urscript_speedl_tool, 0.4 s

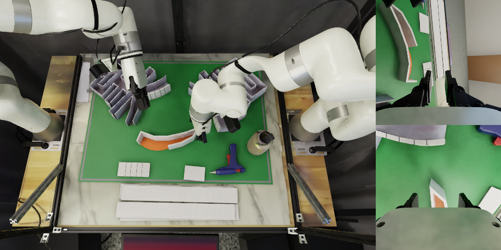R 27 879 300, -6 100 -3, 29 -1 -96, 70. L -154 749 342, 20 59 -79, -11 -78 -61, 21. Camera 970, -1 94 34, 100 1 0

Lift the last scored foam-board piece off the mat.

speedl(in_tool([-0.272, 0.096, 0.036, 0.02, 0.10, 0.42]), a=5) # right
rq_move(54) # right
speedl(in_tool([-0.042, 0.025, -0.012, -0.06, 0.12, -0.22]), a=5) # left
rq_move(191) # left
